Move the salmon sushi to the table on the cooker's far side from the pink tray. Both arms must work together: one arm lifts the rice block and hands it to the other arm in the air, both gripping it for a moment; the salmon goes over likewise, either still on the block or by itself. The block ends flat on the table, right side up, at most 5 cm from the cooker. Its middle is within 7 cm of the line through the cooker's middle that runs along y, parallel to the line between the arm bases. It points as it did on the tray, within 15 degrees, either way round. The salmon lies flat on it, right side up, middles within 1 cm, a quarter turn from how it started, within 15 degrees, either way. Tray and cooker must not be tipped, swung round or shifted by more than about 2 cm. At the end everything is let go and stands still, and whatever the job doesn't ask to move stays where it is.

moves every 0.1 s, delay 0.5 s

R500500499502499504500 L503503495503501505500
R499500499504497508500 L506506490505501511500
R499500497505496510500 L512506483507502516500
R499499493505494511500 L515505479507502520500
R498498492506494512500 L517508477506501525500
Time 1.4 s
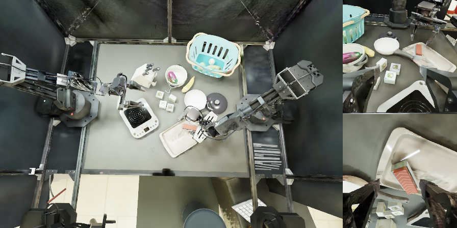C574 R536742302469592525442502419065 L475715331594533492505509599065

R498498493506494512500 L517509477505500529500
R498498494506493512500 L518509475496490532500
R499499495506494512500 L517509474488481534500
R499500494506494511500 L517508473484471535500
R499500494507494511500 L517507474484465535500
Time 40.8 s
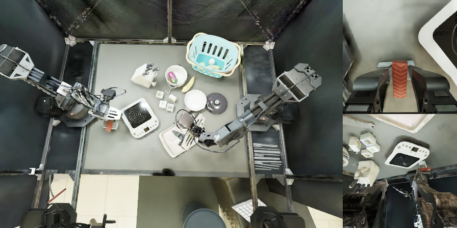C574 R509708295435566539448499414042 L429745312500600498402501519024

L491513505502501503490
L492514504501500503490
L494512504501500503490
L493511504501500503490
L493509504501500503490
L494508504502500503490
L494507504502500503490
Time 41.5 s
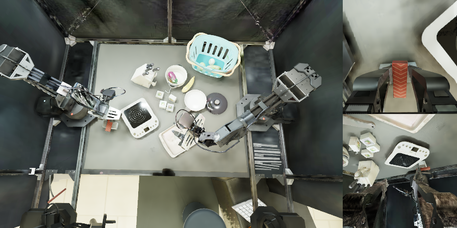C574 R509708295435566539448499414042 L428747312500600498402501519024

L494507504502500503490
L494507503501500503518
L493507503501500503518
L493507504501500504512
L494506504502500504500
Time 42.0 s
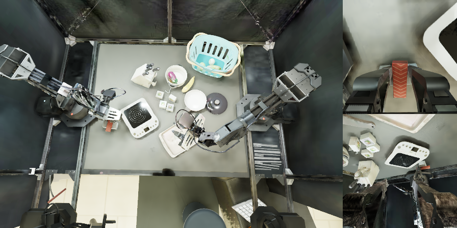C574 R509708295435566539448499414042 L428748312501600498402501520024

L494506504502499503500
L495506504501499503500
L495505503
L494498503501500503500
L495491504502500503500
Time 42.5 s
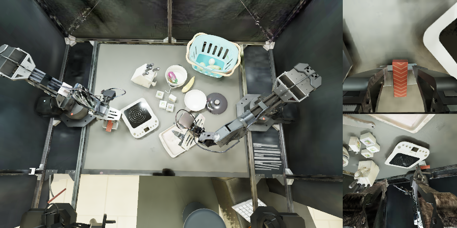C574 R509708295435566539448499414042 L428748312500600498402501520040

L496478503
L499468502
L499465501
L499466502
L499473501
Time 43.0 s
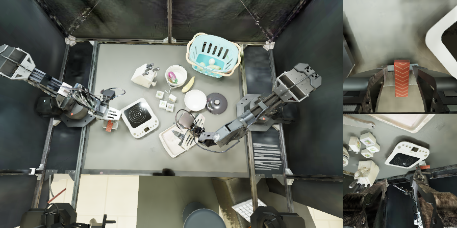C574 R509708295435566539448499414042 L426747312499600499402499519040

L500479501
L500490501
L501497501
hold
hold
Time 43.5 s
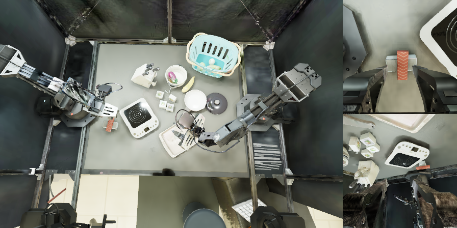C574 R509708295435566539448499414042 L426733313499600499402499519040

hold
hold
hold
hold
hold
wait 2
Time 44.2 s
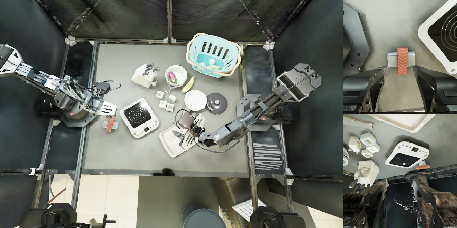C574 R509708295435566539448499414042 L426730313498600499402498519040

hold
hold
hold
hold
hold
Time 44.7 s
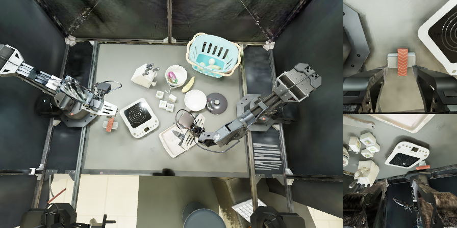C574 R509708295435566539448499414042 L426730313497600500402498519040

hold
hold
hold
hold
hold
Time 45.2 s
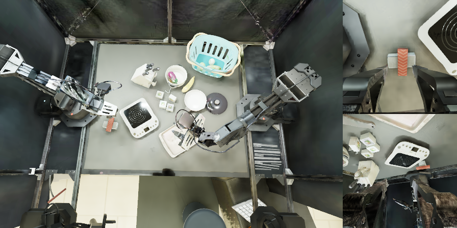C574 R509708295435566539448499414042 L426730313497600500402498519040

hold
hold
hold
hold
hold
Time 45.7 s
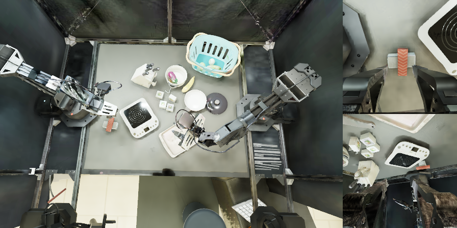C574 R509708295435566539448499414042 L426730313497600500402498519040

done
